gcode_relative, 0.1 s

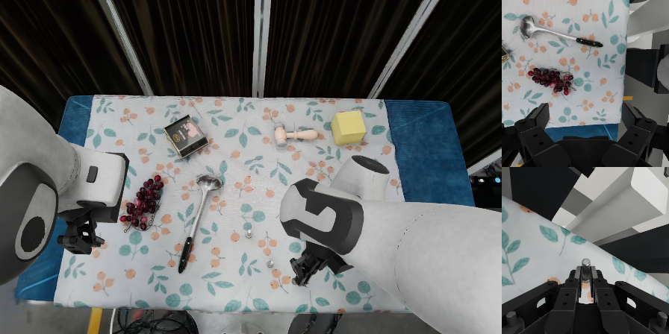R 256 -127 65, -53 25 -81, -34 82 47, 10. L 325 251 308, -3 1 -100, -100 0 3, 85. Camera 192 -3 869, 38 1 -92, 4 -100 1

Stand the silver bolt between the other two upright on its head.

T1 G91 G1 X0.0 Y0.8 Z-0.8 A-2.5 B1.9 C-2.9 S0.0
